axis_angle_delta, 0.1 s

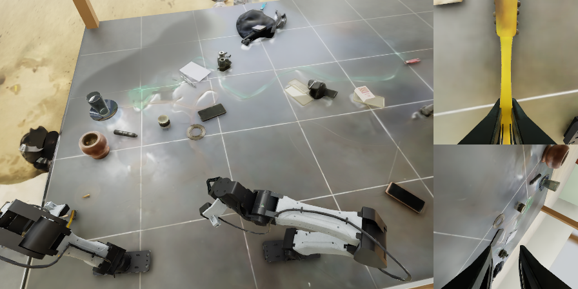R 199 -39 303, 65 50 -57, 20 62 76, 30. L 104 536 131, -5 -15 -99, 5 -99 15, 10. Camera -121 -50 1047, 54 -2 -84, -7 -100 -2

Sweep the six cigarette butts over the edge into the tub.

right position: 0.0 0.0 0.0; rotation: 0.39 -0.92 0.00 0.1; gripper: 3.0
left position: 0.0 -0.4 -0.8; rotation: 0.75 -0.23 0.62 0.6; gripper: 0.0
